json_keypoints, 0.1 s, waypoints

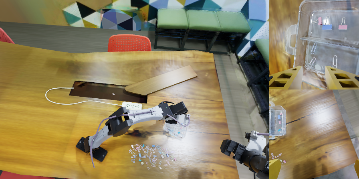R 276 -354 311, 46 1 -89, 0 -100 -1, 94. L 407 -87 84, 39 -31 -87, -92 -16 -35, 28. Camera -1 6 968, 46 23 -86, 45 -89 0
{"right": {"points": [220.8, -355.0, 417.7, 275.7, -296.9, 311.7, 275.4, -410.7, 310.2]}, "left": {"points": [360.1, -49.3, 188.4, 384.5, -90.4, 75.8, 428.7, -82.8, 92.8]}}

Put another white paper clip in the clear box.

{"right": {"points": [220.8, -354.8, 417.9, 275.8, -296.5, 312.0, 275.6, -410.5, 310.5]}, "left": {"points": [357.2, -18.3, 213.9, 386.0, -62.5, 103.5, 429.7, -55.3, 122.5]}}
